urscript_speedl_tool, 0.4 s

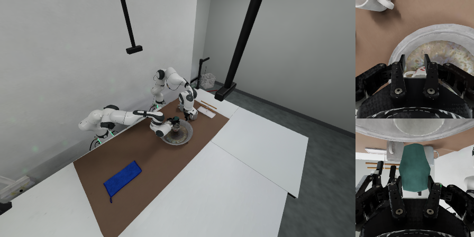R -15 930 880, 40 37 84, -90 0 43, 54. L 92 967 915, -4 98 19, 20 19 -96, 40. Camera 1127, 0 72 69, 100 0 0

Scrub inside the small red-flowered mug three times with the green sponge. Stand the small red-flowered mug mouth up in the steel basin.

speedl(in_tool([0.070, -0.001, 0.029, 0.00, 0.00, 0.01]), a=5) # right
rq_move(213) # right
speedl(in_tool([0.000, 0.000, 0.000, 0.00, 0.00, 0.00]), a=5) # left
rq_move(138) # left
